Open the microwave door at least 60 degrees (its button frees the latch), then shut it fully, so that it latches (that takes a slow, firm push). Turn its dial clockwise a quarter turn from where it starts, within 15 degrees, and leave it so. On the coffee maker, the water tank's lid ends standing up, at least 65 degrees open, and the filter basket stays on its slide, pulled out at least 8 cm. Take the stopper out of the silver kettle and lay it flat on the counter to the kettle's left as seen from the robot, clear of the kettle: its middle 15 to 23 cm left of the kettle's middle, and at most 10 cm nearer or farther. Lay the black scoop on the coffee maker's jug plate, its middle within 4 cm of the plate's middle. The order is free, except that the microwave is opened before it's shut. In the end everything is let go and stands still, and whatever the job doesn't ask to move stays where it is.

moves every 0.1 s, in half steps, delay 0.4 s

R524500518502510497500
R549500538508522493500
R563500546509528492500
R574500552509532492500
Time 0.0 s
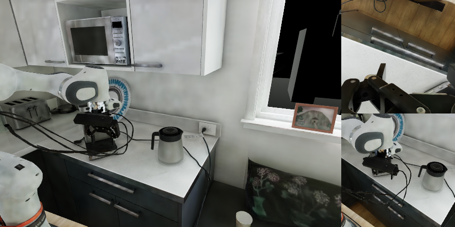C521 R418610438492599507401492508087e348530340

R581496555511534493500
R579494554509534495500
R581494558509536495500
R585494561509536495500
R580494560509534495500
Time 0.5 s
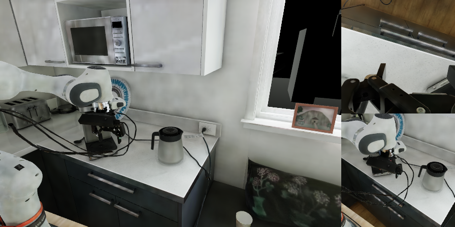C521 R426611444499599513402497519087e350527345

R583496559509536495500
R586496562511536493500
R581496558509534495500
R582496561511536493500
R583496562511536493500
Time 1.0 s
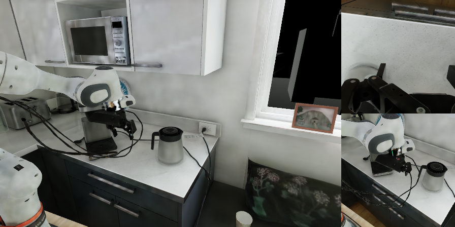C521 R439610454508598519408500538087e354523355

R580496560509534492500
R582496561508534493500
R584496565511536493500
R582496564511534493500
R584502565509532495500
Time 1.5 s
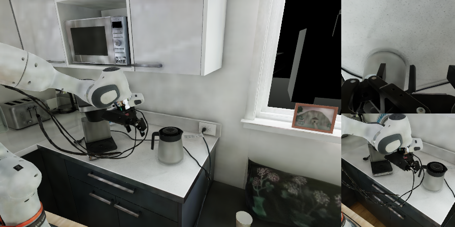C521 R453610464518595524417501556087e360520366

R588504566508530493500
R590506567508530493500
R590514567506524495500
R585518563504518498500
R577520557503514500500
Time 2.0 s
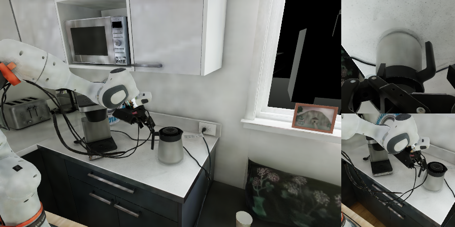C521 R466610474528593526430501571087e366519378

R558512543503510500500
R550510536503508500500
R543508533
R538506529
R536506528
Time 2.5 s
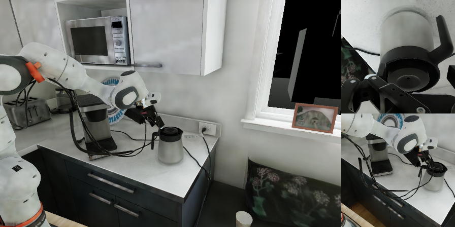C521 R479613483533591525438501579087e373521391

R533506523
R531504522
R530504521
R528504519
R526504518
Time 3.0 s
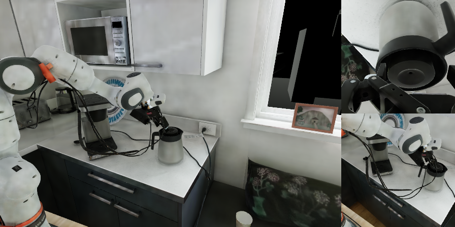C521 R484616487534591525441500580087e377523397

R523502516
R517500514
R514496511
R511496509
R511496509
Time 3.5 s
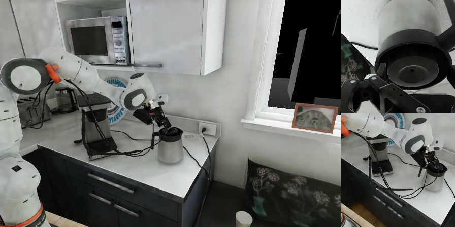C521 R487617489534591524442500581087e379524401

R509496507
R509496507
R509496507
R509496507
R509496507
R508498506
R506500505
R503500502
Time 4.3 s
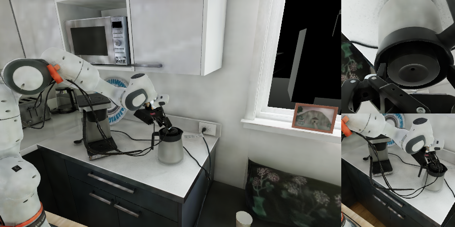C521 R488617490534591524442500581087e380524402

hold
hold
hold
hold
R500512503
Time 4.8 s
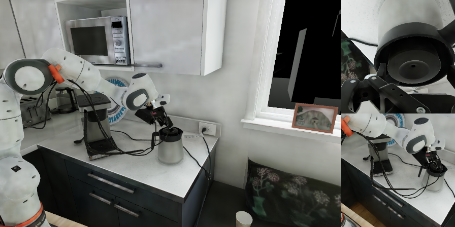C521 R489617491534591525441500581087e380525402

R504522505
R506530505
R509532507
R514526508
R516522512
R517516514
R517512514
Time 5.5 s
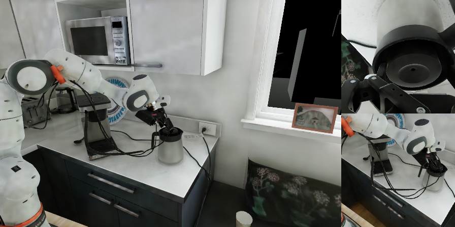C521 R489620491533591525441500581087e381525404

R516508512
R517508511
R517508511
R516506512
R511504509
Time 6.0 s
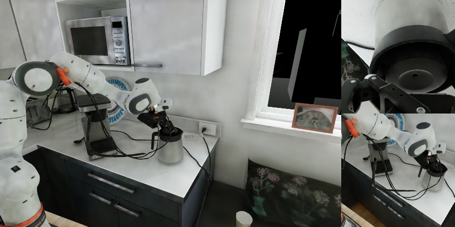C521 R491624493533591525441500581087e383527407

R508502506
R505500504
R505498504
R503498502
hold
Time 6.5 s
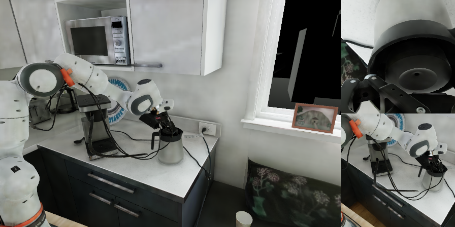C521 R494625494533591525441500581087e385529409

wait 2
R502500501501500498460
R502500501500500500460
R500500500500500500460
R500500500498500499460
R500500500498500499460
R500500500498500499460
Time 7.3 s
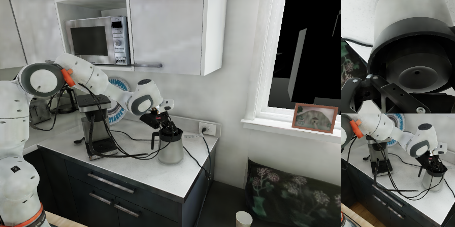C521 R494625494534591525441500581083e385529409

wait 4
R500480500
R500460500
R500418500
R500378500
R468362505503498500490
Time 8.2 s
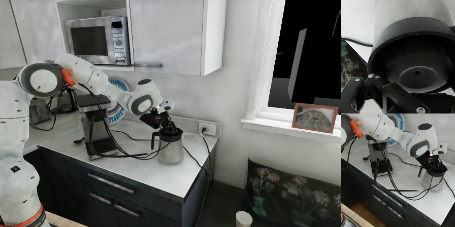C521 R494625494534591525441500581081e385529409

R434360510504496501490
R398408507502494504490
R384456503499492504490
R379492500499492504490
R407508489498496506490
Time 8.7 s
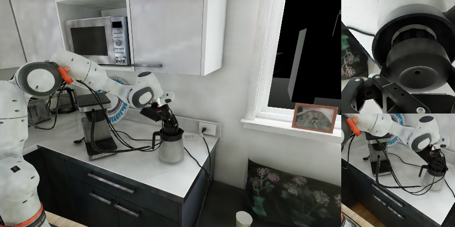C521 R495613497535590526438502579081e384527407

R409510487499496504490
R407504489500494503490
R394502493502494501490
R413498491
R409502493503496502490
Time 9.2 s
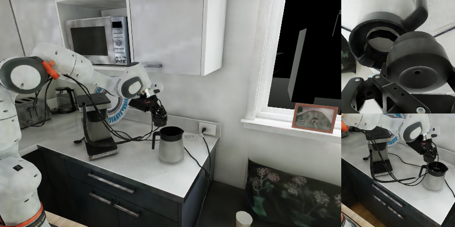C521 R480605501533590528433501574081e377523400

R408506494503496502490
R400510498503494502490
R406532503503498500490
R417552506503504500490
R431566507503508500490
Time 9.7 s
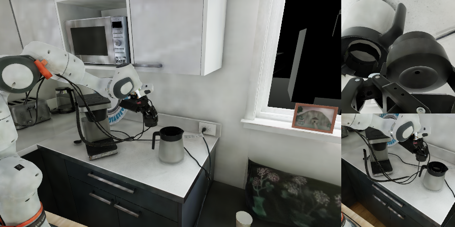C521 R466606503530591529429501570081e373521396

R450580509503512502490
R467586513503514502490
R482592516502516501490
R489568511502514501490
R489570514502514501490
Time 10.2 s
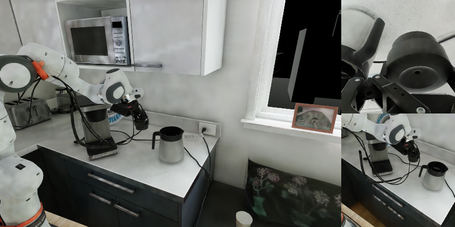C521 R452613507529591530427501568081e370521394

R491572515503514500490
R490580520503516500490
R490562513503512500490
R491568508502510501490
R494572505502508501490
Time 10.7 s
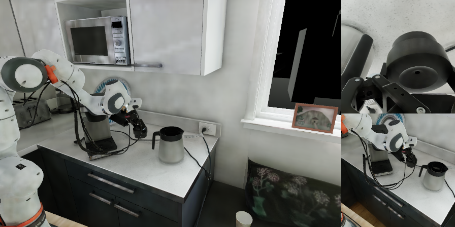C521 R448629511531591528432501573081e373523402

R498580503503508500490
R499562502503508500490
R498562499503506500490
R498554496502506501490
R498548496
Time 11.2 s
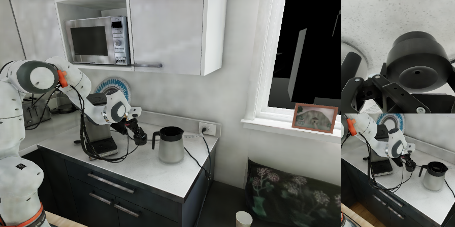C521 R447643514532591526435501576081e376527410

R499542494
R498528496
R500522497
R500516497
R500514497
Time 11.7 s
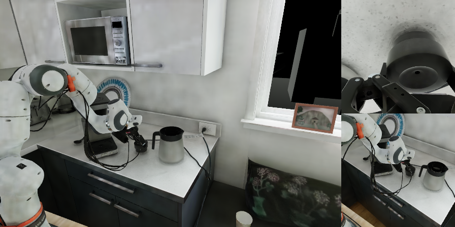C521 R447655514532591526436501576081e379531417

R501508496
R501510496
R502510497
R501512498
R501512498
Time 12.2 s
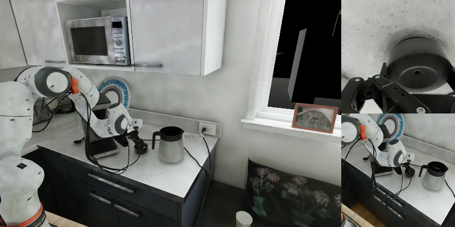C521 R447661514532591526436500577081e380533420

R501508498
hold
R501496498501504498514
R501494498502504497507
R501494498501504498507
